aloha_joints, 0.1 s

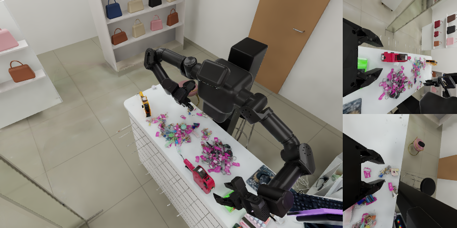R joints 104 -94 -59 -155 26 -22 81, -6 -222 62, -44 -3 -90, -6 100 0, 60. L joints -1 68 3 -95 23 0 -92, 361 342 137, -6 -70 -71, -100 8 0, 79. Camera 808 438 1177, -46 -47 -75, -73 69 0
[-0.026, 1.188, 0.057, -1.658, 0.406, -0.003, -1.599, 0.77, 1.822, -1.649, -1.037, -2.710, 0.457, -0.383, 1.413, 0.58]

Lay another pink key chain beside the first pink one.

[-0.026, 1.188, 0.057, -1.658, 0.406, -0.003, -1.599, 0.78, 1.759, -1.716, -1.098, -2.602, 0.329, -0.438, 1.413, 0.59]
